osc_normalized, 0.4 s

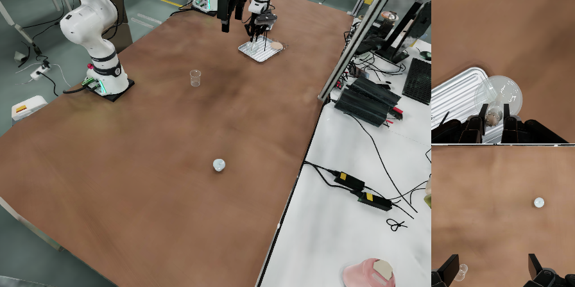R 588 -476 497, 10 -1 -99, 1 -100 1, 88. L 497 102 140, 2 0 -100, -71 -70 -1, 23. Camera 858 -1137 869, -22 53 -82, 88 47 7

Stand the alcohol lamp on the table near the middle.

[0.000, 0.000, 0.000, 0.000, 0.000, 0.000, -0.99, -0.157, -0.420, -0.150, 0.000, 0.000, 0.000, 1.00]
